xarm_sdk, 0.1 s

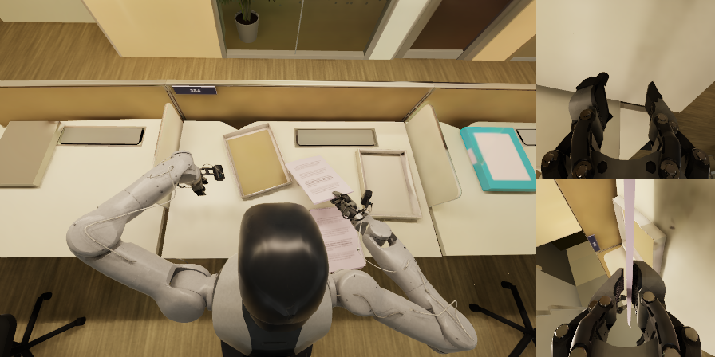R 370 -297 180, 82 44 -37, -42 0 -91, 6. L 391 305 179, 0 0 -100, -95 -31 0, 40. Camera 80 18 1106, 37 -1 -93, -1 -100 1
right.set_servo_cartesian([369.6, -297.1, 180.2, -112.3, 10.6, -66.0])
right.set_gripper_position(43)
left.set_servo_cartesian([391.3, 305.0, 178.9, -180.0, -0.1, -72.1])
left.set_gripper_position(279)

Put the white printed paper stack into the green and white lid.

right.set_servo_cartesian([393.7, -227.3, 163.1, -107.8, 8.4, -67.3])
right.set_gripper_position(0)
left.set_servo_cartesian([391.5, 304.9, 178.9, -180.1, -0.1, -72.2])
left.set_gripper_position(283)
